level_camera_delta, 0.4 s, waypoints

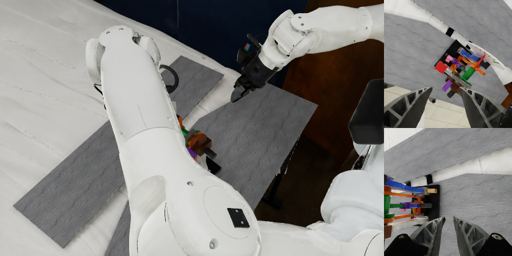R 132 703 674, -49 87 -4, 63 38 67, 19. L -71 583 461, 15 97 21, 6 -22 97, 39. Camera 1038, 0 78 63, 100 0 0

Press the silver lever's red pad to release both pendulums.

done
